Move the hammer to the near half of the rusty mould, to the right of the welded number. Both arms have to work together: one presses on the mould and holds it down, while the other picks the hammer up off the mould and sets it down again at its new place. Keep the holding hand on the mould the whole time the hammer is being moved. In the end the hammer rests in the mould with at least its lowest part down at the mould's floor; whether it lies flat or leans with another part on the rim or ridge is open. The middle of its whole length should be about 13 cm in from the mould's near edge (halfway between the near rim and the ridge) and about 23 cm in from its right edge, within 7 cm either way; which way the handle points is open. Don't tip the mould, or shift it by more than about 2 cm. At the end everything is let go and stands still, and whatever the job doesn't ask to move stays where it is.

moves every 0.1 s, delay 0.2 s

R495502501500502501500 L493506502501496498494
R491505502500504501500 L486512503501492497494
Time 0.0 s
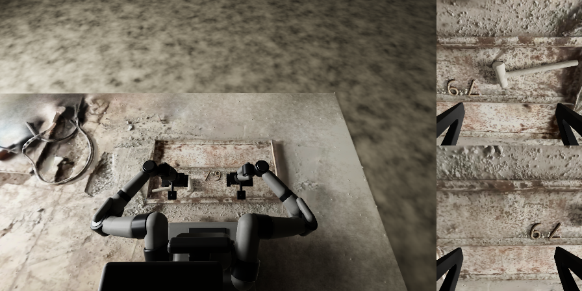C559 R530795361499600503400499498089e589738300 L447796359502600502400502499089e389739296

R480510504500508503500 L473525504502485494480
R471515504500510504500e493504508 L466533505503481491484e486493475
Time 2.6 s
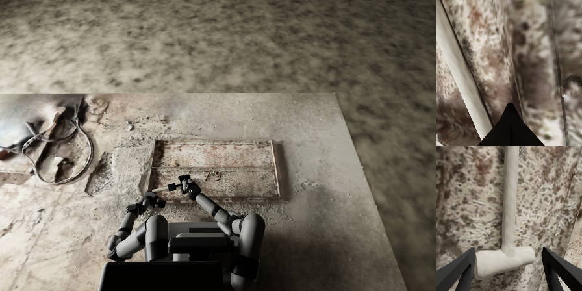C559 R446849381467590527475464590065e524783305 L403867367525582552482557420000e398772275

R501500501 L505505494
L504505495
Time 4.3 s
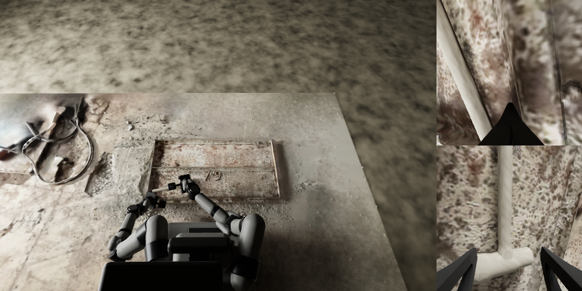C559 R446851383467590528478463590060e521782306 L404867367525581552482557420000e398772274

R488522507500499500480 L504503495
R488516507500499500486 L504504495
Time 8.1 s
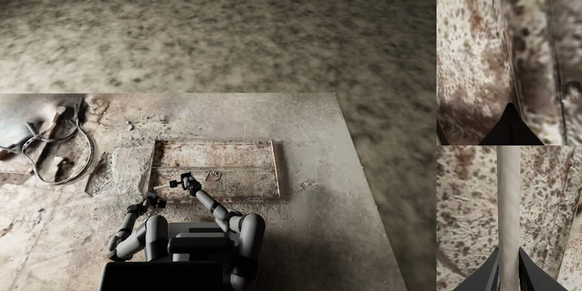C559 R447852386466590527478465591018e521780309 L404867367525581552482557420000e398772274

R567502501500503498490 L503504495
R575502502499505498490 L503503495
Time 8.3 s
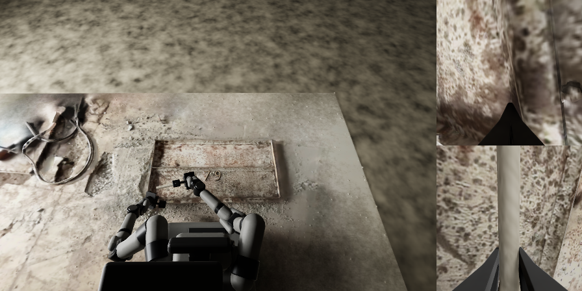C559 R452850387465590527478464591018e526781308 L404867367525581552482557420000e398772274

R577501503499506498490 L503504495
R576502502500505498490 L504504495
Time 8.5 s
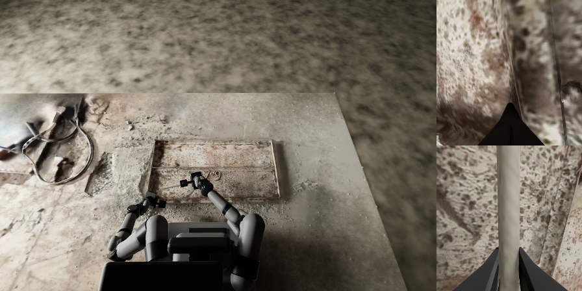C559 R466849387466590528479464591018e537783305 L404867367525581552482557420000e398772274

R575503501500505498490 L504504495
R575503501499505498490 L503504495
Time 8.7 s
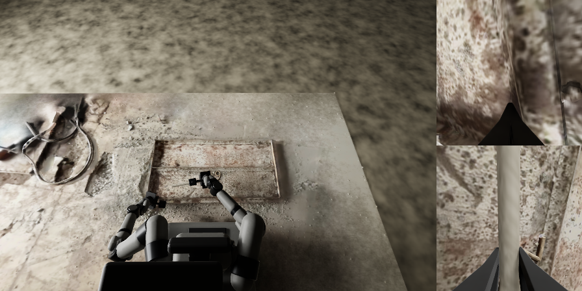C559 R480848388467590529482464592018e546783302 L404867367525581552482557420000e398772274

R576503503499505498490 L504504495
R576503504500505498490 L504505495
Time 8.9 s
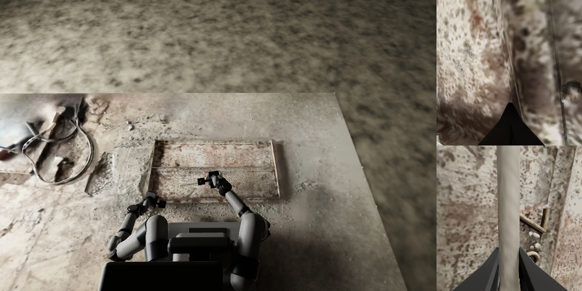C559 R493848389468590529485464592018e554782299 L404867367525581552482557420000e398772274

R575503504500505499490 L503504495
R574504504500506499490 L503504495
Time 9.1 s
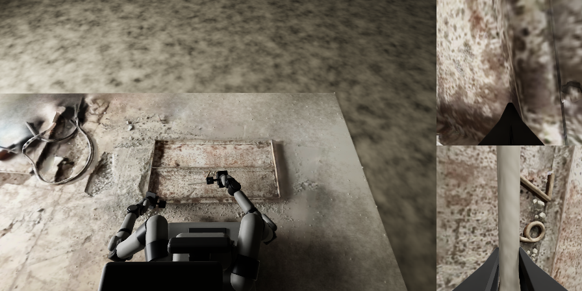C559 R506848390469590530487465593018e560780297 L404867367525581552482557420000e398772274

R575504505501506498490 L503504495
R577505505501506498490 L504504495
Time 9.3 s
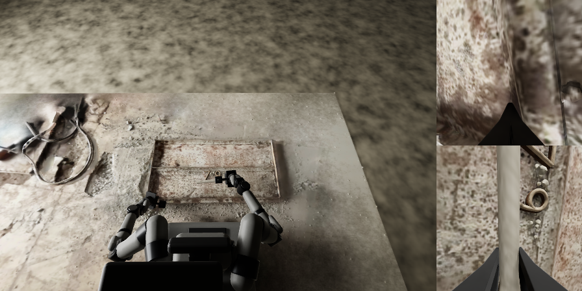C559 R519849391469590530490465593018e566778295 L404867367525581552482557420000e398772274

R573506504500505498490 L504504495
R571507505500505498490 L503504495
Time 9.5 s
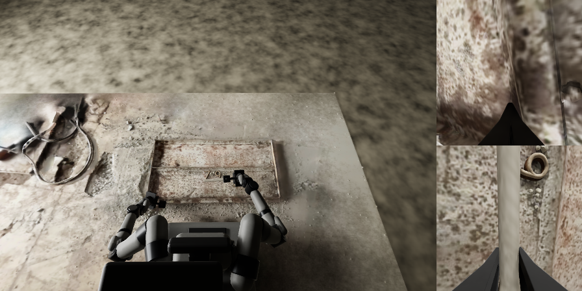C559 R532849393470590532493465593018e569776294 L404867367525581552482557420000e398772274

R561508506500504498490 L503505495
R556507508501504498490 L504504495
